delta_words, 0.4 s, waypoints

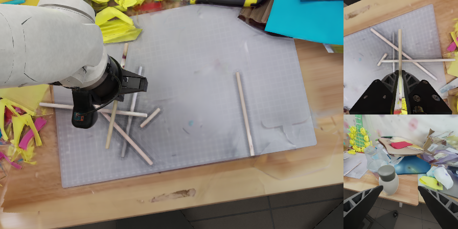R 411 708 99, -28 57 77, 94 -1 35, 82. L -213 817 234, 0 100 0, -99 0 16, 6. Camera 872, -14 96 23, 99 14 0

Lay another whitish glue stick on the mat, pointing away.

L right 93 down 13 away 11 tipaway 3 ccw 10 tipright 1 close 6
